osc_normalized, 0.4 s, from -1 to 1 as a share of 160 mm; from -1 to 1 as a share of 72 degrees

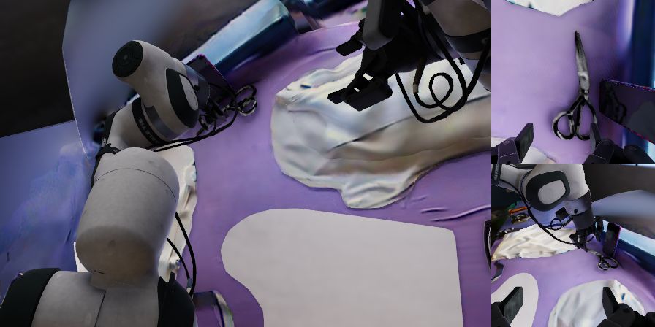R 623 -95 312, 10 89 -44, 97 -18 -13, 89. L 746 253 114, 22 9 -97, 89 38 24, 68. Camera 262 -246 893, 34 45 -83, 1 -88 -47

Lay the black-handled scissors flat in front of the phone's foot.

[0.000, 0.000, 0.000, 0.000, 0.000, 0.000, -1.00, -0.084, -0.090, 0.112, -0.001, -0.003, -0.005, -0.99]
